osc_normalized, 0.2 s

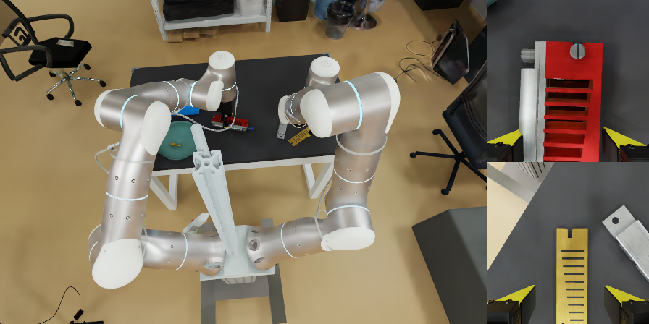R 510 -361 63, 0 0 -100, 85 53 1, 63. L 612 -5 32, 0 1 -100, 96 -28 0, 64. Camera -173 -29 1036, 48 -3 -88, -9 -100 -2

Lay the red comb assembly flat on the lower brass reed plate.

[0.000, 0.000, 0.000, 0.000, 0.000, 0.000, -0.52, 0.004, -0.003, -0.004, -0.005, 0.002, 0.023, 0.47]
